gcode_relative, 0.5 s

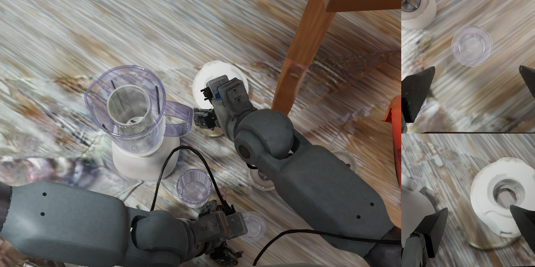R 497 -37 117, 52 27 -81, 42 -91 -3, 71. L 215 -72 99, 13 -48 -87, -96 -27 0, 88. Camera 105 5 1218, 28 -2 -96, -6 -100 0

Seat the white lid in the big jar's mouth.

T1 G91 G1 X9.1 Y1.3 Z-2.2 A-1.2 B1.5 C1.1 S69.6
T2 G91 G1 X0.2 Y-0.6 Z0.4 A-0.2 B0.0 C0.1 S88.3
